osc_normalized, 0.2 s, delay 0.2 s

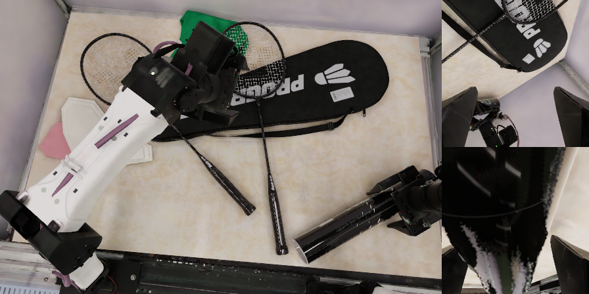R 230 -398 23, -1 3 -100, -84 -54 -1, 86. L 423 16 223, 46 -25 -85, 85 -14 50, 87. Camera 154 23 771, 25 2 -97, 10 -99 0

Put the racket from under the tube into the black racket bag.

[0.000, 0.000, 0.000, 0.000, 0.000, 0.000, -1.00, 0.000, 0.000, 0.000, 0.000, 0.000, 0.000, -1.00]
